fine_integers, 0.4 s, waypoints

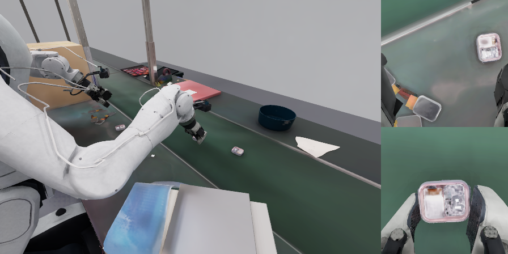R 557 -256 45, 53 5 -85, 10 -99 0, 45. L 361 187 125, 61 -27 -74, -40 -91 1, 90. Camera 107 -687 484, 58 62 -53, 73 -68 1
55740,-25569,4478,-29892,-1493,-8545,4498,36052,18671,12524,27396,-5756,10461,9005

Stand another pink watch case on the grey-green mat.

49393,-25136,4542,-29865,-1516,-8574,0,36091,18748,12577,27407,-5760,10475,9048
